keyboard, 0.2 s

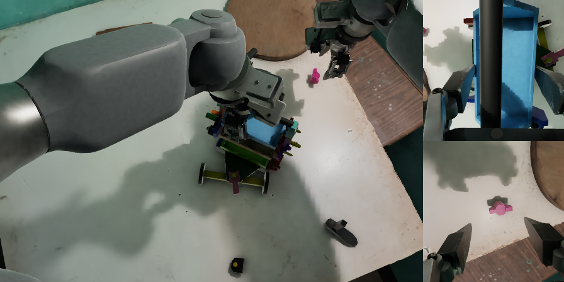R 269 820 482, -5 99 9, -8 -9 99, 62. L 86 722 297, 31 95 5, -44 19 -88, 65. Camera 922, 0 94 33, 100 0 0

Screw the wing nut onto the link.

R> d1 f1 w6 l1 L> x41
